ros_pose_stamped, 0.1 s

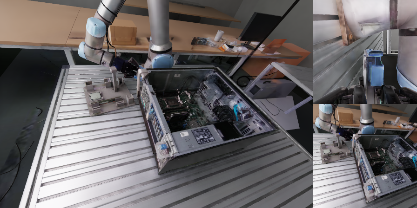R 130 -127 71, 24 92 -31, 8 30 95, 25. Camera 722 -295 496, -60 32 -73, 29 94 18
pose: {position: {x: 0.1305, y: -0.1274, z: 0.0714}, orientation: {x: 0.104, y: 0.802, z: 0.584, w: 0.075}}
gripper: {position: 0.0252}

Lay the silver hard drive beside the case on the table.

pose: {position: {x: 0.1370, y: -0.1100, z: 0.0536}, orientation: {x: 0.103, y: 0.801, z: 0.584, w: 0.077}}
gripper: {position: 0.0039}
